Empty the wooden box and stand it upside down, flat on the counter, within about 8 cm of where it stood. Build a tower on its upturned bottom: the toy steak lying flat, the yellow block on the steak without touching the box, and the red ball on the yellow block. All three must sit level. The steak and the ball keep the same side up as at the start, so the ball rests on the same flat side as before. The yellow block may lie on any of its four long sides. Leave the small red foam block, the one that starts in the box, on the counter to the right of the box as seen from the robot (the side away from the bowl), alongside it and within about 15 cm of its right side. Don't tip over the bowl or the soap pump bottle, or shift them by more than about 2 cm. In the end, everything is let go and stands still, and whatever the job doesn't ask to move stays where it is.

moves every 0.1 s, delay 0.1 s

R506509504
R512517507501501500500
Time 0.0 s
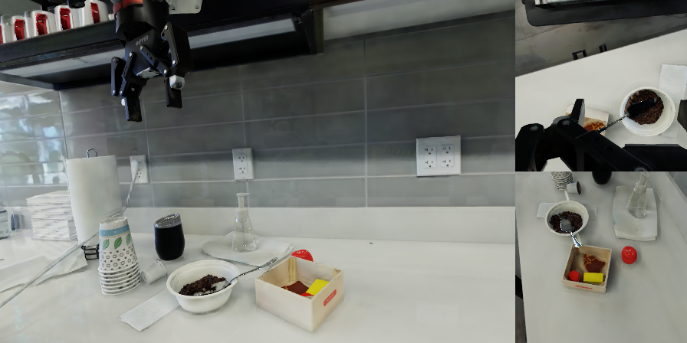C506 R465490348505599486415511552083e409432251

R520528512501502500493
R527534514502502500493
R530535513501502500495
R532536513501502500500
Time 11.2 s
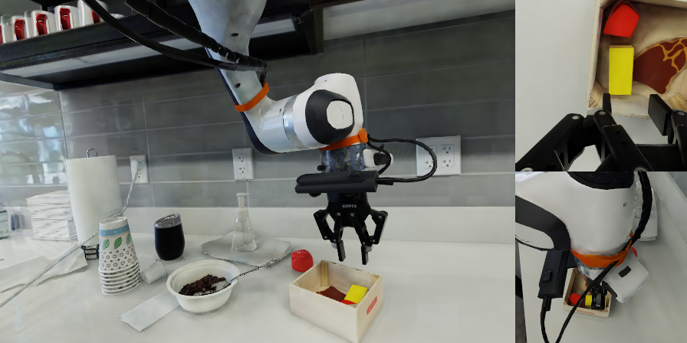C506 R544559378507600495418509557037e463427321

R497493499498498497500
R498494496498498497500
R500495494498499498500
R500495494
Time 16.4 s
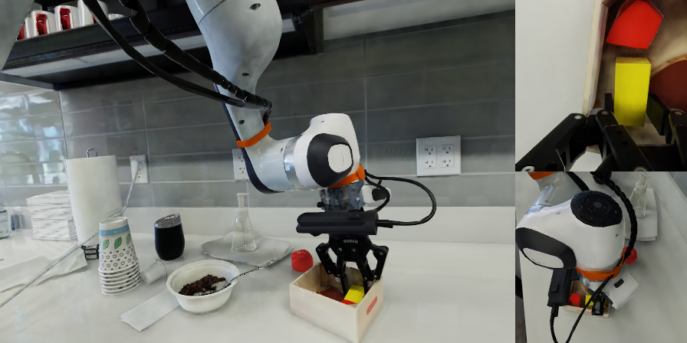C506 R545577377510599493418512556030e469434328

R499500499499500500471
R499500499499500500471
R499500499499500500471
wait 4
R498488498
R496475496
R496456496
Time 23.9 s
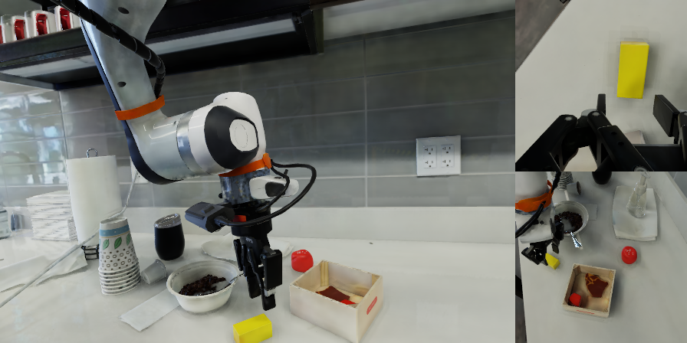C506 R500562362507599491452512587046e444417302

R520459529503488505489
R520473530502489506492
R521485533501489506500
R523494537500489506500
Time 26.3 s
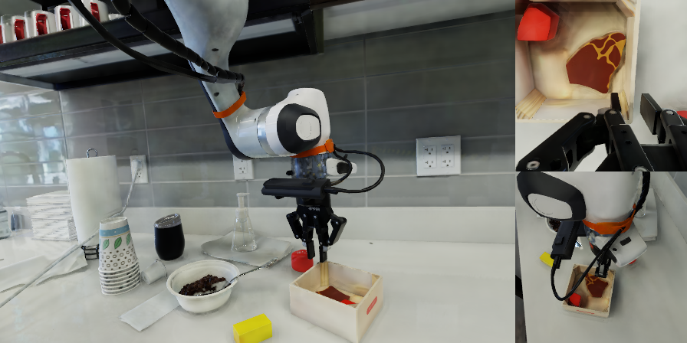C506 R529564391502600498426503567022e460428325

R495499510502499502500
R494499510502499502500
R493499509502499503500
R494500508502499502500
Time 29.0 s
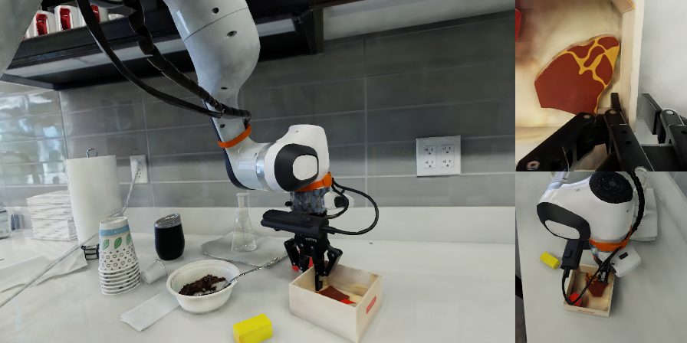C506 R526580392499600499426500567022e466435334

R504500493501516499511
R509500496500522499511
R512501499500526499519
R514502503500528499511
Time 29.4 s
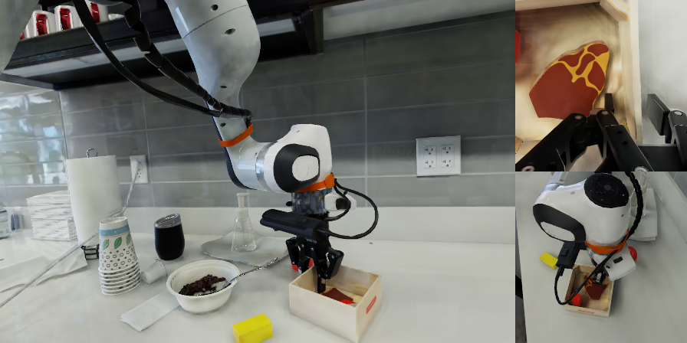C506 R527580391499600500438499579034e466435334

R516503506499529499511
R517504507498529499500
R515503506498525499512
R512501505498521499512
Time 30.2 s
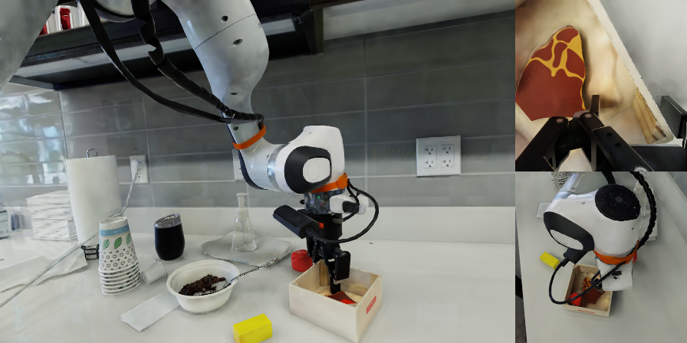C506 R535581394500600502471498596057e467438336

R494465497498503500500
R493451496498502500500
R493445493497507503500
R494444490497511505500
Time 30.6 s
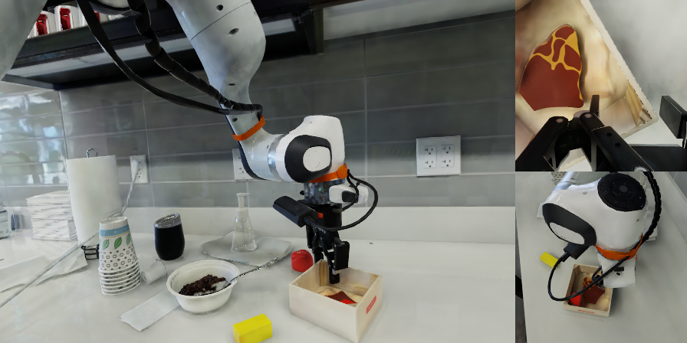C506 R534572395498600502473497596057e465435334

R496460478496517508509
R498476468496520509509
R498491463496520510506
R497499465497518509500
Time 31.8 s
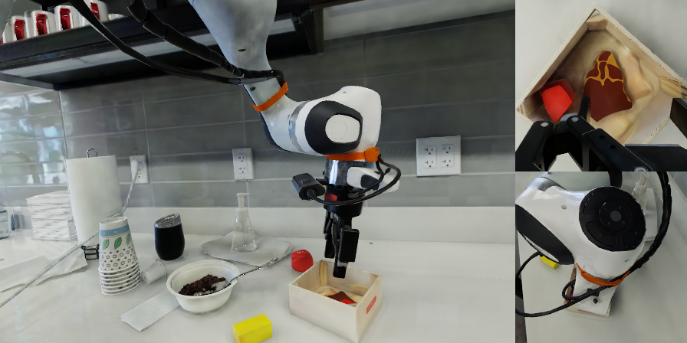C506 R534566380482598502505499600073e465431327

R494499485499507503500
R494499488499506502500
R494498491498504502500
R494497493498503501500
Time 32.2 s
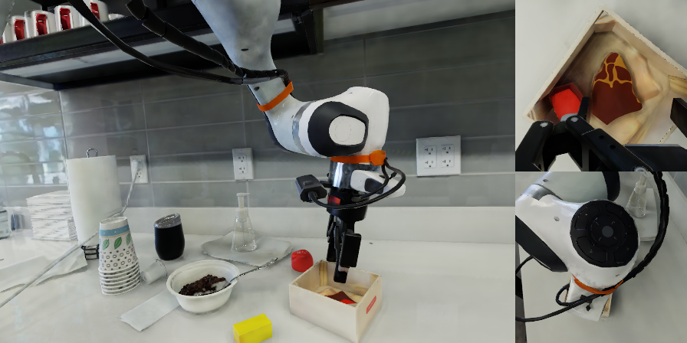C506 R534566378480598503509499600074e466431326

R494497493498503501500
R494497494498503501500
R495496494
R496496495
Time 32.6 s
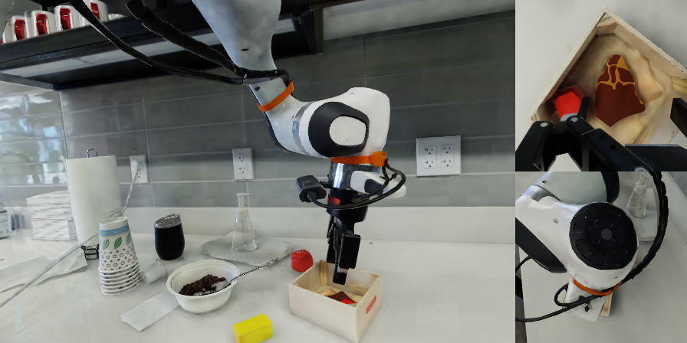C506 R534566377479598502511500599074e465430326

R496496497
R497497499
R498498499
hold
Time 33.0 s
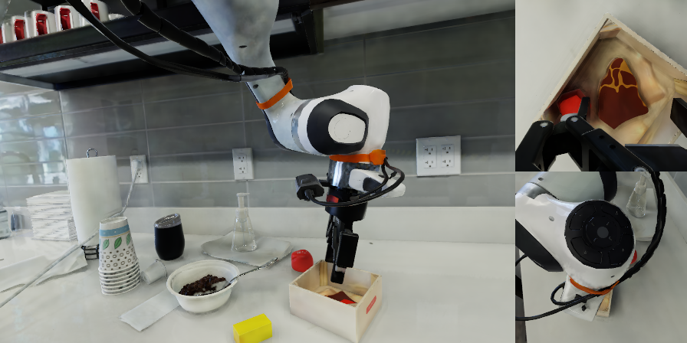C506 R532565377479598503512500599074e465430325

hold
R502501498
R502501499
hold
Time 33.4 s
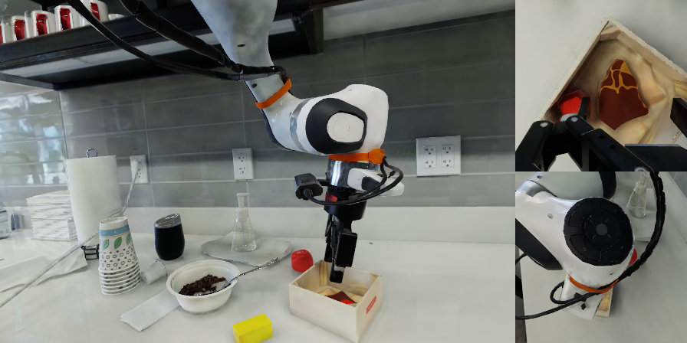C506 R532565377479598502512500599074e464430325

hold
hold
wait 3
R502503500500496500500
R502505500500491500500
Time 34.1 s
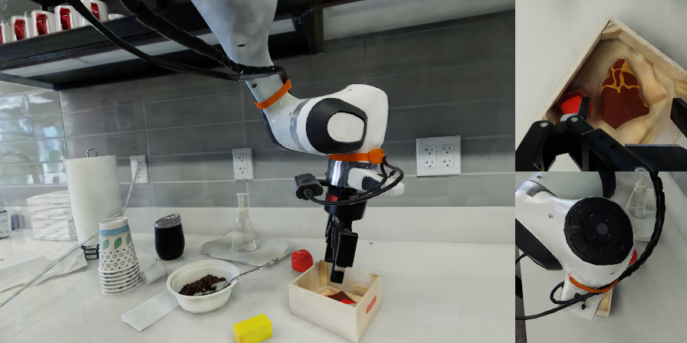C506 R532565376479598502511501599074e464430325

R501513500501491500491
R500520501501491500491
R499527502501494500494
R499531503501496500500
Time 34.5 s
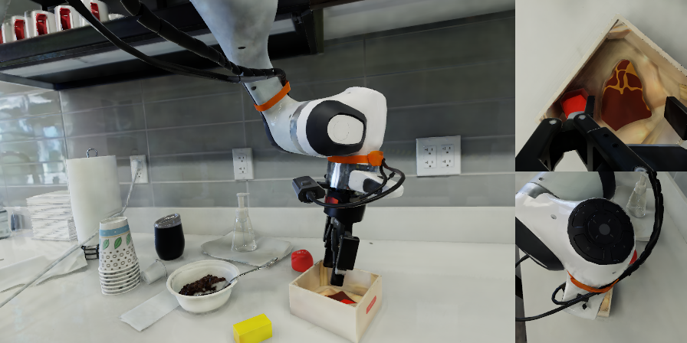C506 R532568375478598499504502600064e465431326

R500529504502497499500
R501526504502498499500
R501522505503499499500
R501519505504499500500
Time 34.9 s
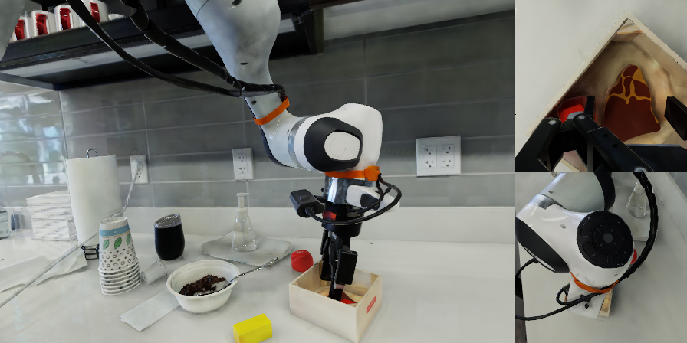C506 R531574375479598497502504600065e467433329

R501515505504500500500
R501515505504500500500
R501515505504500499500
R500516505504500499500
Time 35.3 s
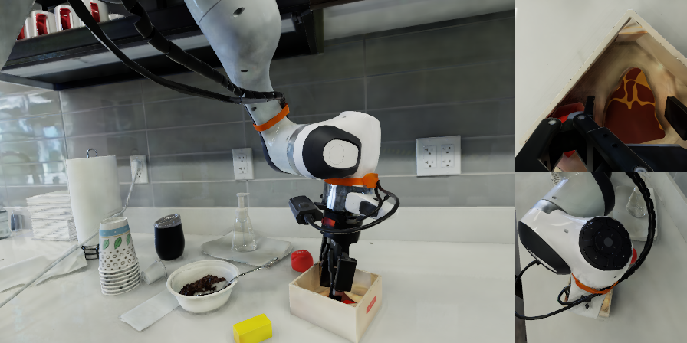C506 R530577375479598496502504600065e468434331

R500515504505500500500
R501512504505500500500
R502509504504500500500
R503507505504500500500
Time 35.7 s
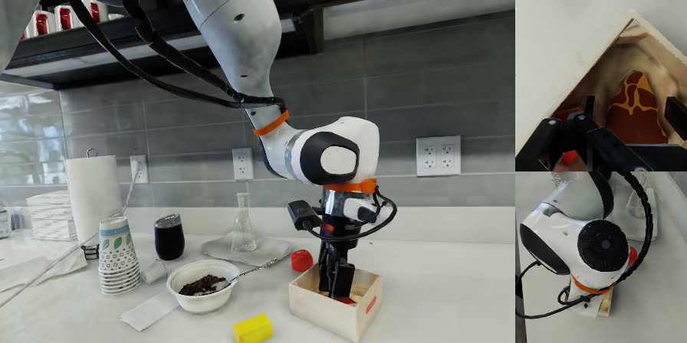C506 R529579375479598497502504600065e468435331

R503507505504500500500
R503507505504500500500
R503506504503500499500
R502505502
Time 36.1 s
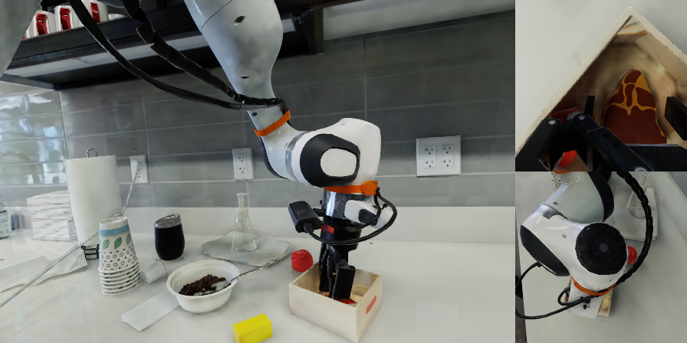C506 R530580376479598499503501600065e469435331

R500503502
hold
hold
hold
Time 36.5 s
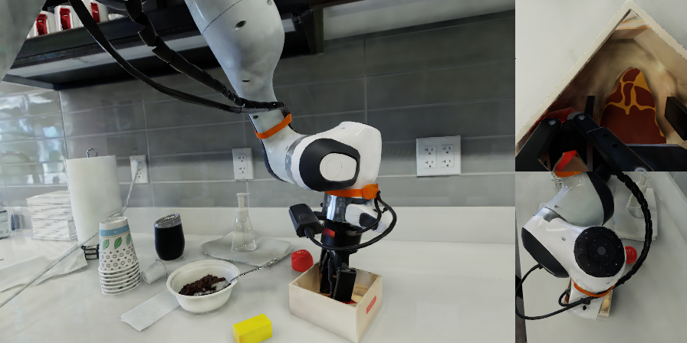C506 R530581376479598500502501600065e469436332

hold
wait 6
R500498499500500500460
R500498499500500500460
R500498499500500500460
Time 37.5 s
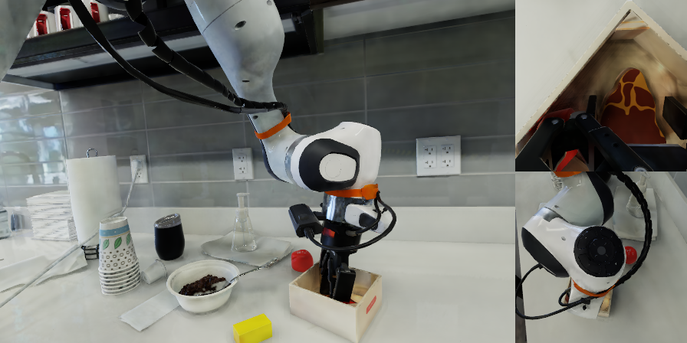C506 R530581376479598500502501600054e469436332

R500498499500500500460
R500498499500500500460
R500498499500500500460
hold
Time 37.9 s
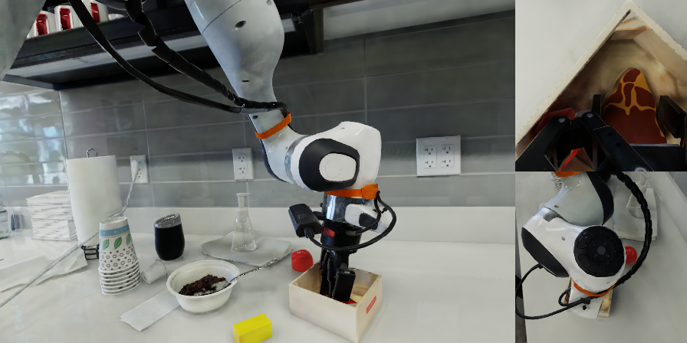C506 R530581376479598500502500600054e469436332

hold
hold
hold
R498488497
R496476495
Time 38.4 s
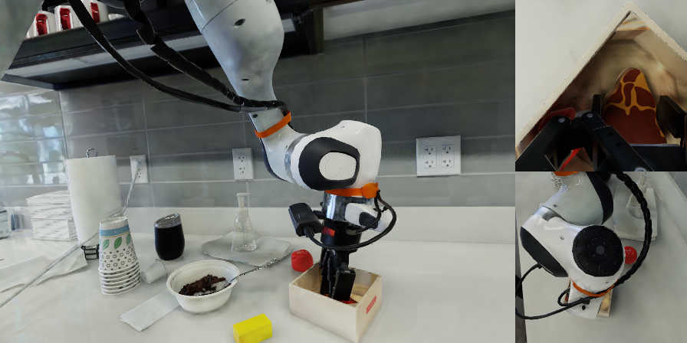C506 R530580376480598500503500600054e468434330

R495458494500499501490
R494443493
R499450507498495501490
R504463522498494501490
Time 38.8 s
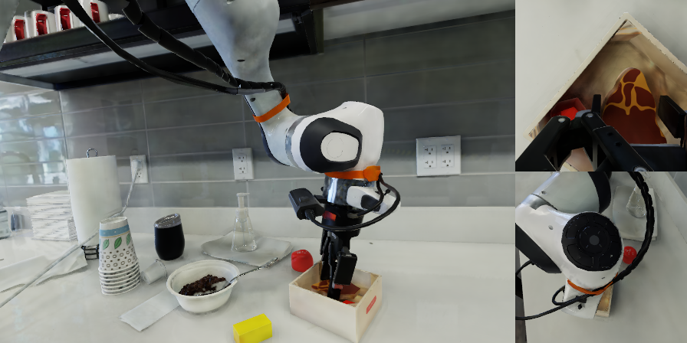C506 R531568376479598503501498600054e465431326

R507479531497493500490
R513493538496493500490
R517502543495493500490
R521508546495494501490
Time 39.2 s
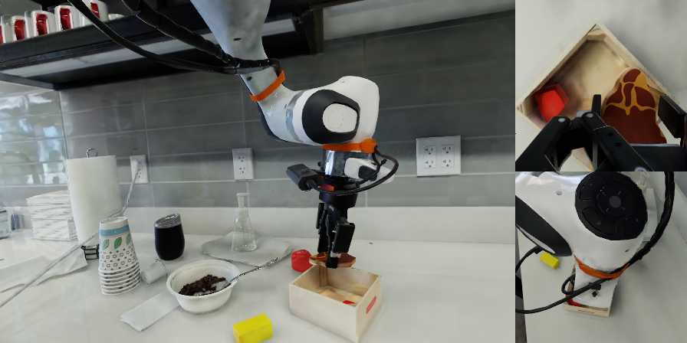C506 R532560385480598503494495600054e464430326

R519511536494495501490
R520512537494495501490
R520511540494494501490
R520509543495494500490
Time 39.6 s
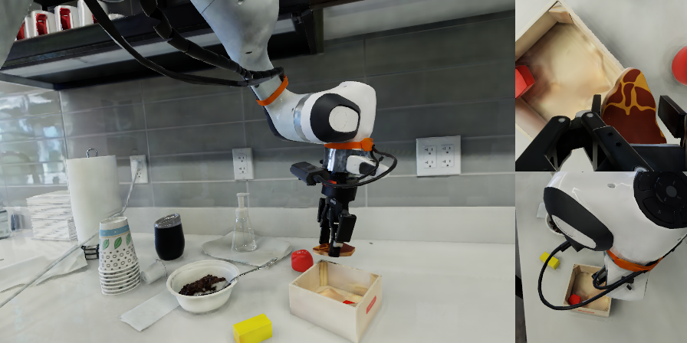C506 R536561396480598501489496599054e467435332

R521510547495493500490
R522513548495493500490
R522515547495493501490
R522521545495494501490
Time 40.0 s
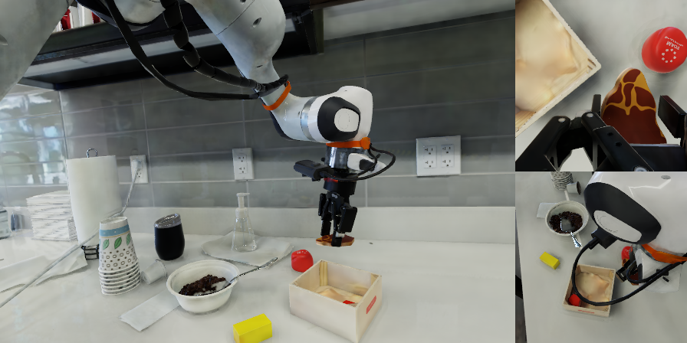C506 R541561411480598500481496598054e472444340

R522527543495494500490
R518525530495495500490
R514529520495497500490
R511531513496498501490
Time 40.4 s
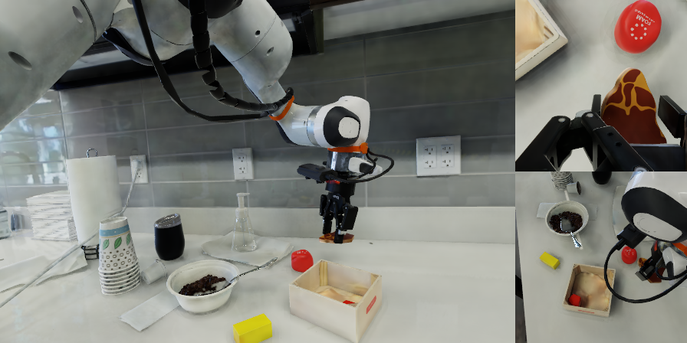C506 R545565419481598498477497597054e475452345

R508532507496499501490
R506532504496500501490
R504529503497500501490
R504522503
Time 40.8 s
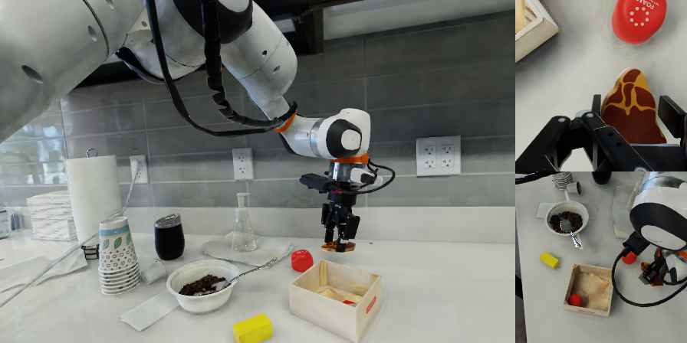C506 R546572420480598497477499597054e478458348

R503519503
R504518504
R503519503
R503520504
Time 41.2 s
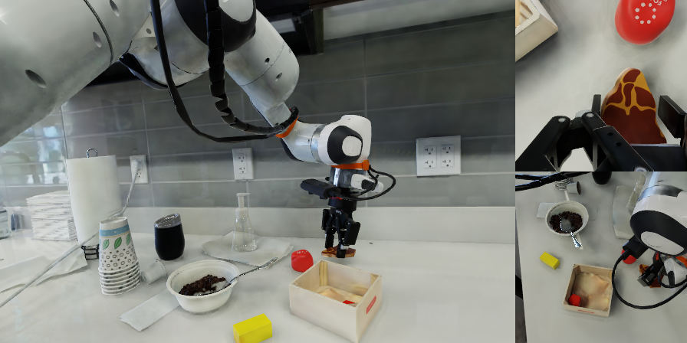C506 R546575420479598496477499597054e478460349

R503521504
R503521503
R503518504
R503515504
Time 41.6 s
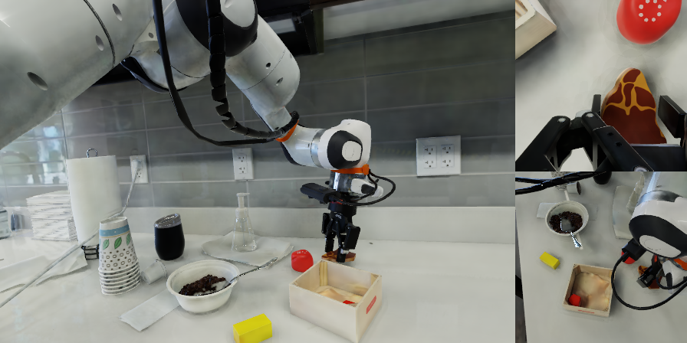C506 R545578420479598496477499597054e479461349

R503512504
R503511504
R503510504
R504510503
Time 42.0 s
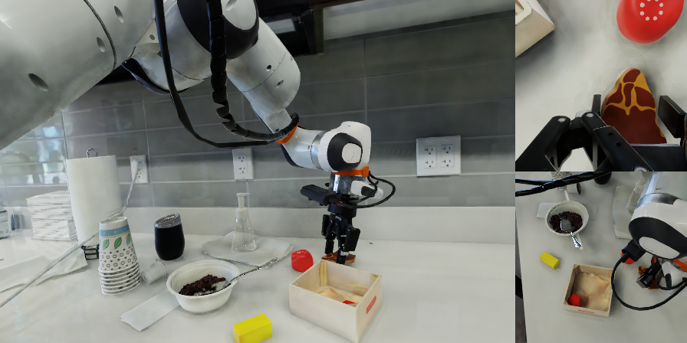C506 R545579420479598496477499597054e479462349

R504508502
R503504501
hold
hold
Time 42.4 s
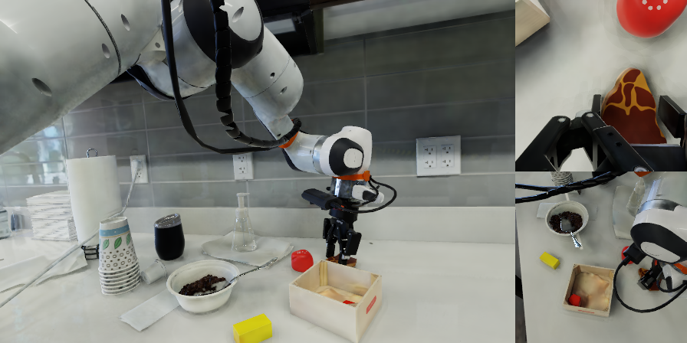C506 R547581421480598495476500597054e480464350

R499498500
R498498499
R498499498
R498499498
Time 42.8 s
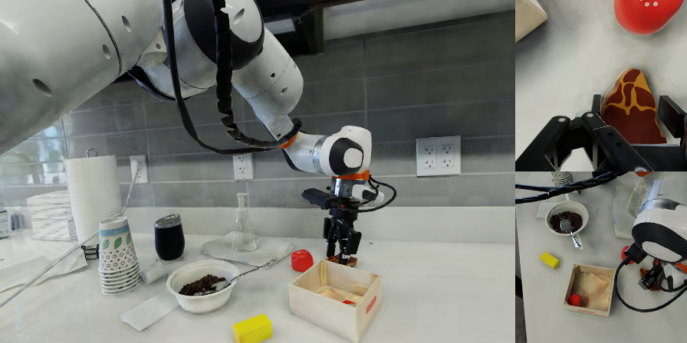C506 R547581421480598495477500597054e480464350

R498499498
R498499498
R498499498
R498499498
R498501498
R498504498
R498504498499500500516
R498504498499500500516
R499503499500500500516
R499502500500500500510
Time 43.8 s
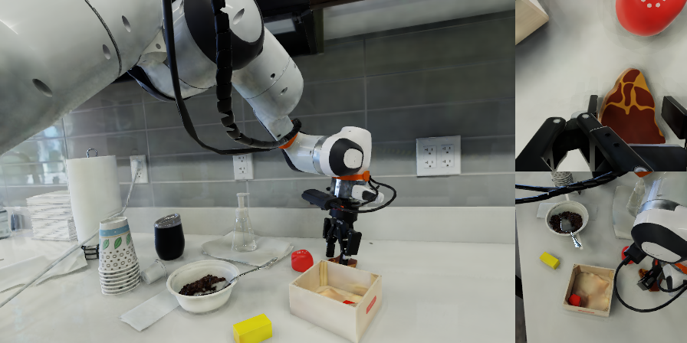C506 R547581421480598495477500597068e480464350

R499502500
R499502500
R499502500
hold
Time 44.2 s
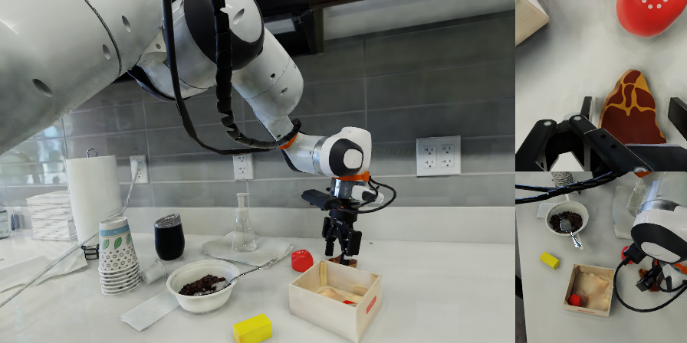C506 R546582420480598495477500597070e480464350

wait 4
R499489499500498499500
R497477497501497499500
R492459489502490497490
R487443480503484496490
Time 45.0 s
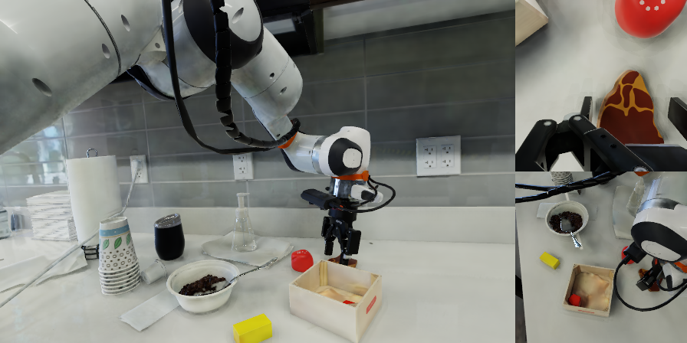C506 R546579421481598495475500597067e479461349

R478440467503479495485
R469443456504478494492
R464459448504478494486
R461473444503479495492
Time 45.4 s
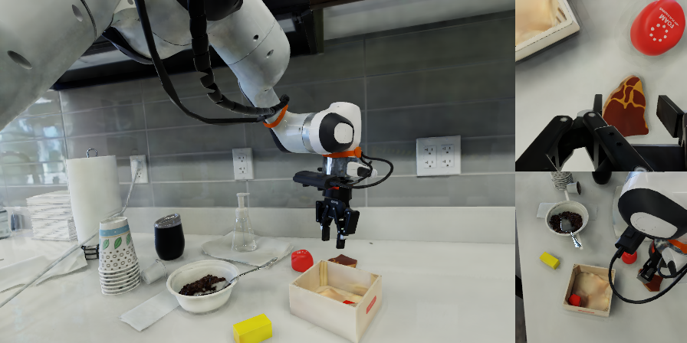C506 R541563413489599496454499589046e472445341

R466484452502483496495
R468489453503483496492
R469490455503483496492
R471490457503483496494
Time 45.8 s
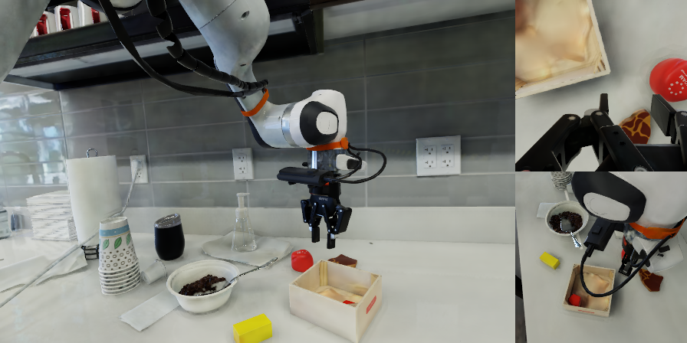C506 R533562401494600496441499580035e465434332

R472489460503484496500
R475489465503486496500
R479490470503487497500
R482491475503489497500
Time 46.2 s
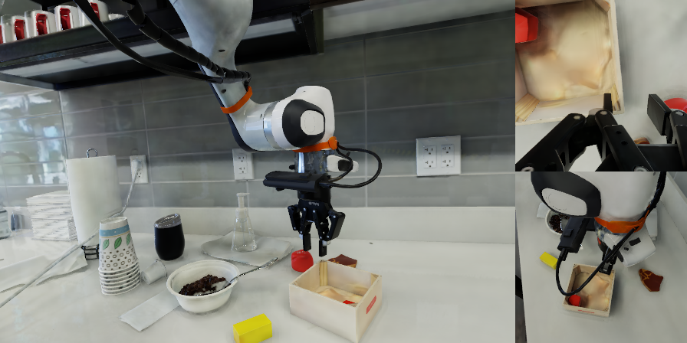C506 R527561393497600497432500573035e460428326

R487492480503491498500
R491495485502493498491
R494497489502495498491
R496500491501496498494
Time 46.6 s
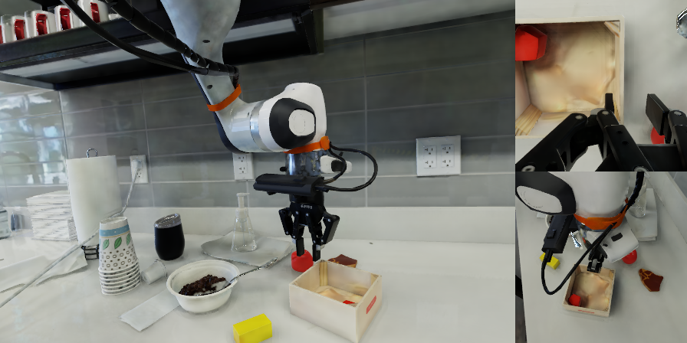C506 R523561388499600499427500569026e458426322

R497501492501496499500
R497502493501496499500
R498501494501496499500
R499499496501497499500
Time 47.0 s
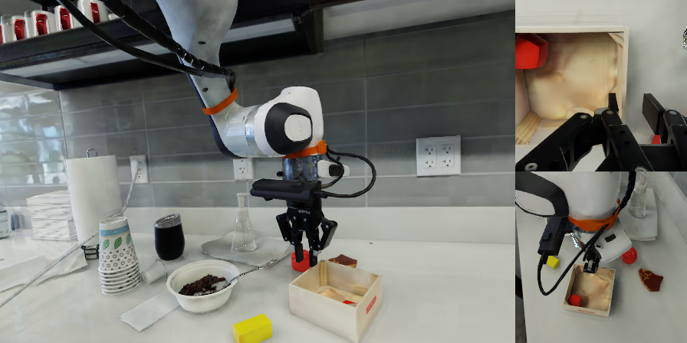C506 R522564386499600499426500567026e457425321

R500496497
R502495498
R502494499
R502494499
